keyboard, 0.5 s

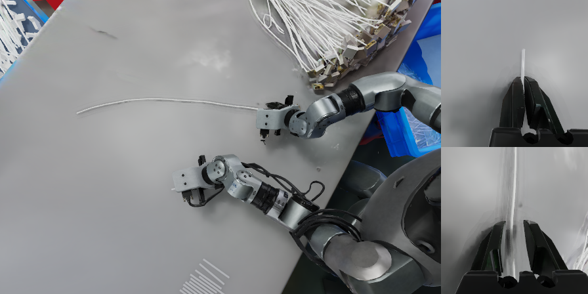R 136 755 268, -42 75 51, 7 -53 84, 19. L -90 761 55, -62 77 -17, -25 2 97, 3. Camera 773, 0 98 21, 100 0 0

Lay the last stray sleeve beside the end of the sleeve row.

R> d2 r28 s2 k2 q1 z2 L> d14 r20 s66 k1 e12 j5 x3
